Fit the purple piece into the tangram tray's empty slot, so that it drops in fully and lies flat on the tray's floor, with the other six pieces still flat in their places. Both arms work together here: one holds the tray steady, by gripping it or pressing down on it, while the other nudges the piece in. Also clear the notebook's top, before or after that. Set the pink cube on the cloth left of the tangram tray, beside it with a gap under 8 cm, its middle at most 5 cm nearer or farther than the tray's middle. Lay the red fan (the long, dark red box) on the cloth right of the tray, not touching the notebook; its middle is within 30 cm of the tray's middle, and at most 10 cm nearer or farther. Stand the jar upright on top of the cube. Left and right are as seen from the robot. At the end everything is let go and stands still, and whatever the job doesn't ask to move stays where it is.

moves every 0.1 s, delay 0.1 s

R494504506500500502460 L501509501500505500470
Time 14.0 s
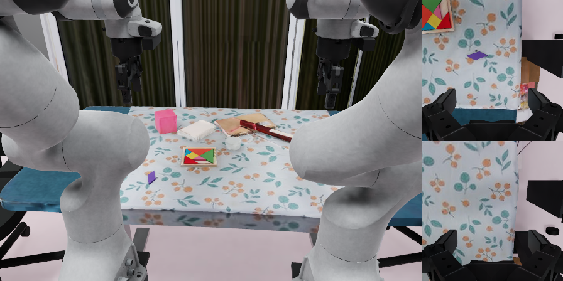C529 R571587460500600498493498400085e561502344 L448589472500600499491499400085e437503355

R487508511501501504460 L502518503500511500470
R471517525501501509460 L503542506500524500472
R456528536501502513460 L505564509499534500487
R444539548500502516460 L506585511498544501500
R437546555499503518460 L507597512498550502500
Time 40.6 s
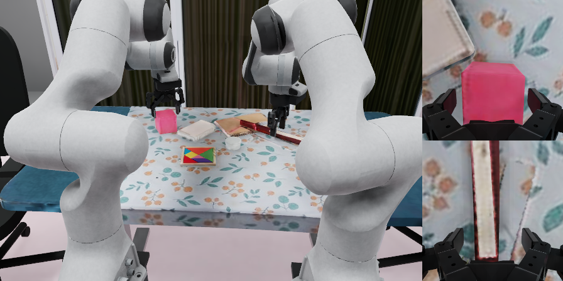C529 R561654549502600499443500418070e548535447 L456647568499600499407499462085e450534460

R502509507 L498517506501503499500
R502509508 L498516506500503499500
R502509507 L498513506500503499500
R502509507 L498510507500503499500
R502509507 L498508507501503499500
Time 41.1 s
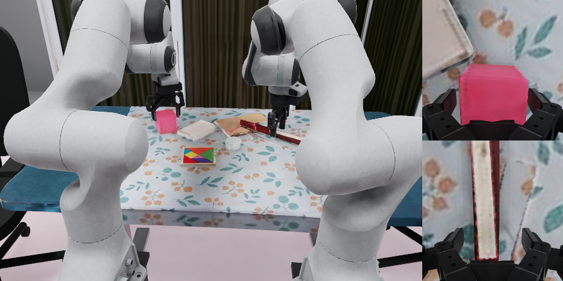C529 R561655549502600499443500418070e548535447 L456649567499600499407499462085e450535460

R502509507 L498508508501503499500
R502509507 L498508507501503499500
R502508507 L498508507500503499500
R501506507 L498508506500503499500
R499503507 L498508506500503499500
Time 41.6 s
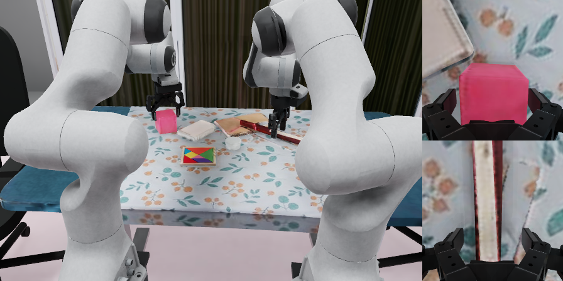C529 R562656549502600499444500417070e548536447 L456649568499600500407499462085e450535460

R497501507 L498508506500503499500
R496500507 L498508506500503499500
R497500506 L498508506500503499500
R498500505 L498507507
R499500503 L499505507
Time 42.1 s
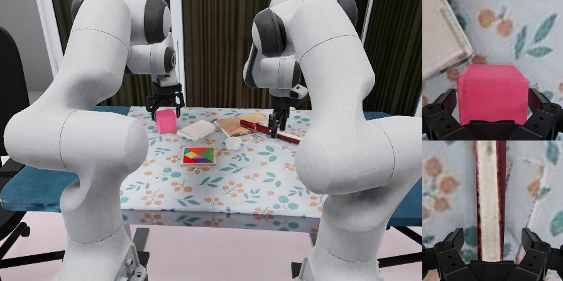C529 R562657551502600500444501417070e549537448 L455651568499600499407499464085e450535460

R499500502 L500503507
L501501506
L501500505
L501499505
L501499505
L501499505
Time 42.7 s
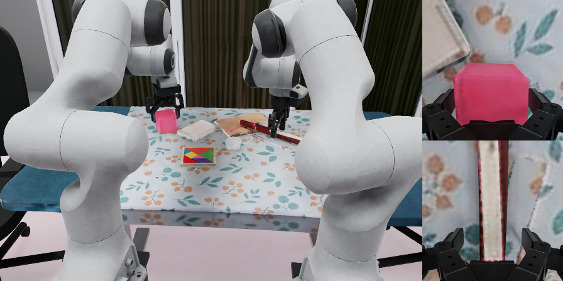C529 R562657551501600500444501417070e549537448 L455651568499600500406499465085e450537461

L501499505
L501500504
L501500503
L501501503
L501500502
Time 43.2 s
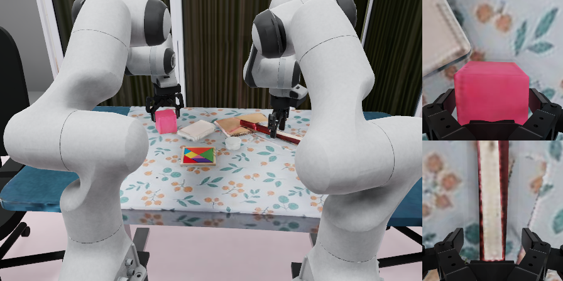C529 R562657551501600500444500417070e549538448 L455651569499600500406499465085e450537461

L501500503
L501500502
L501500502
L501500502
L501500502
L502500502
L501500502
L501500502
hold
